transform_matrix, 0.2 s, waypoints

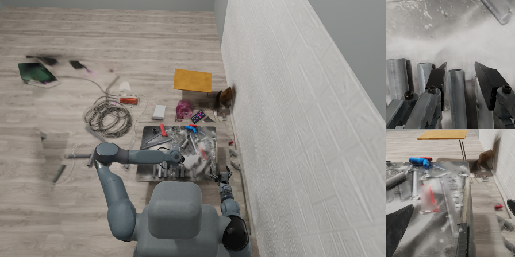R 409 -211 119, 94 14 -32, 15 -99 -1, 101. L 467 61 47, 32 -1 -95, -3 -100 0, 32. Camera -81 -47 1403, 51 1 -86, 3 -100 1
right matrix: 0.314 0.149 0.938 0.409 0.040 -0.989 0.144 -0.211 0.949 -0.007 -0.316 0.119; gripper: 0.101
left matrix: 0.947 -0.033 0.319 0.467 -0.030 -0.999 -0.014 0.061 0.319 0.004 -0.948 0.047; gripper: 0.032

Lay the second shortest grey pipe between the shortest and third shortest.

left matrix: 0.914 -0.239 0.328 0.533 -0.225 -0.971 -0.081 0.048 0.337 0.000 -0.941 0.061; gripper: 0.039
